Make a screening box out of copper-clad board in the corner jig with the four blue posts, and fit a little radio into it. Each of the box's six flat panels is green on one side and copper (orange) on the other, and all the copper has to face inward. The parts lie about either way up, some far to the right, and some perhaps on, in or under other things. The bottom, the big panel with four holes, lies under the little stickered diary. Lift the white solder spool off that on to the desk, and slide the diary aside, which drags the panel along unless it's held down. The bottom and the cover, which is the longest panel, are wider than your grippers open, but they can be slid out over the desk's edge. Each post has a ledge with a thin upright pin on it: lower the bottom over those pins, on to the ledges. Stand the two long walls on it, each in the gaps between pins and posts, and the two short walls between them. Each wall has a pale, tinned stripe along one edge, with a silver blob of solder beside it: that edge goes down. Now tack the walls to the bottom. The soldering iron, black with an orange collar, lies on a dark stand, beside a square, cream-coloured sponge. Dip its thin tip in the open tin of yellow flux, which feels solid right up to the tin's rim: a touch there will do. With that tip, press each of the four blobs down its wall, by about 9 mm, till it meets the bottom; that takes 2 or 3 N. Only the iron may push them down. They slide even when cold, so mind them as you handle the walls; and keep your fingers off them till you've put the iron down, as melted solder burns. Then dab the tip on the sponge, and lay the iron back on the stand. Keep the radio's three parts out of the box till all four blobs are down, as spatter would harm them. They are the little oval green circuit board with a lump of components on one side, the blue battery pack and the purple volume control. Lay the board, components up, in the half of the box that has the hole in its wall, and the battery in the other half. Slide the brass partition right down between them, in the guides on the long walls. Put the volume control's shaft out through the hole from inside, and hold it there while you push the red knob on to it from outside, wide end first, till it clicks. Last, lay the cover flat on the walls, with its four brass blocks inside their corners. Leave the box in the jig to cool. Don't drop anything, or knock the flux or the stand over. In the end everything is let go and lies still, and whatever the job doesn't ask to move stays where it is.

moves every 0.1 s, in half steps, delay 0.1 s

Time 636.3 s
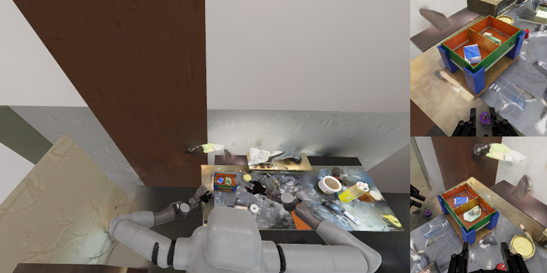C549 R572758366437550559568500573049e650691262 L510782361565550558566501425019e400713295

hold
hold
L502496499
L502498499
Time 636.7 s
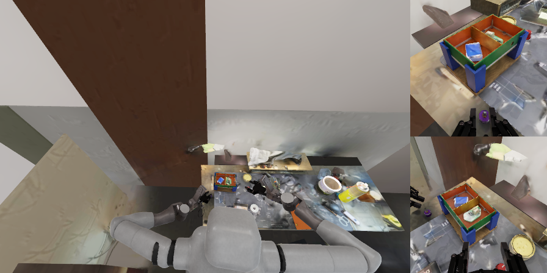C549 R572758366437550559568500573049e650691262 L509782360564550558567500426019e400714295

hold
hold
L507510502
L512520504
L510526505
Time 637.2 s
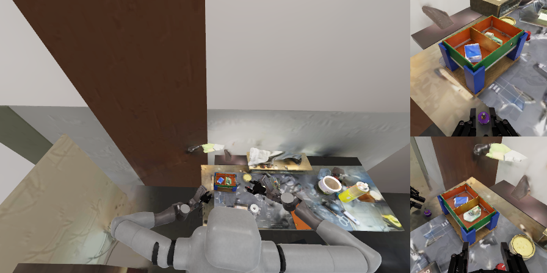C549 R572758366437550559568500573049e650691262 L511783361565549558567500426019e401715296

L508526503
L505524502
L503522503
L501518502
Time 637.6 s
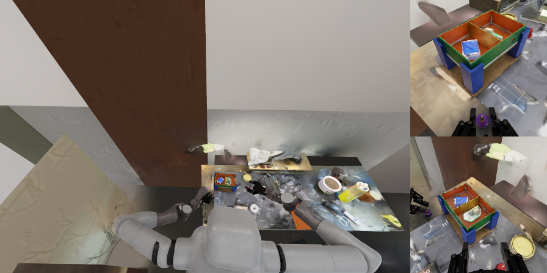C549 R572758366437550559568500573049e650691262 L512788362565549558567500426019e403718297

L500514500
L499508498498500501481
L499504498498500501481
L500502500500500500491
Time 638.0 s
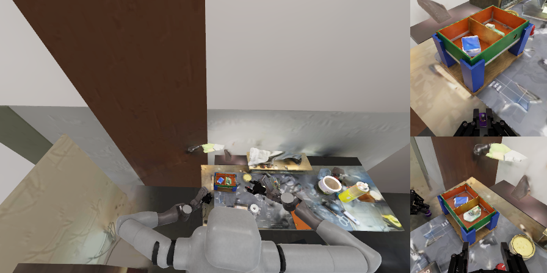C549 R572758366437550559568500573049e650691262 L512789362564550558567500426005e403719297

hold
hold
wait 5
R488500503509504501500 L499482496
R477500507515506500500 L496464495
